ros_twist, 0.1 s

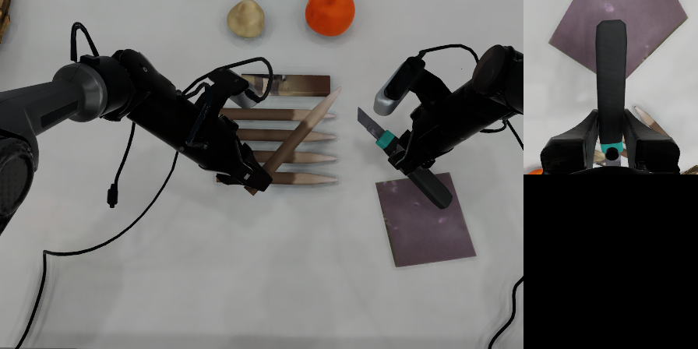R 363 -161 81, 3 35 -94, -78 60 20, 26. L 303 41 125, -17 -67 -73, 67 46 -58, 17. Camera -12 14 861, 40 3 -92, 3 -100 -1

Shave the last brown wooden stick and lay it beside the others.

right_twist: {linear: {x: -0.113, y: -0.066, z: -0.071}, angular: {x: -0.47, y: 0.28, z: -0.37}}
right_gripper: {position: 0.000}
left_twist: {linear: {x: 0.005, y: 0.025, z: -0.041}, angular: {x: 0.34, y: -0.43, z: -0.37}}
left_gripper: {position: 0.000}
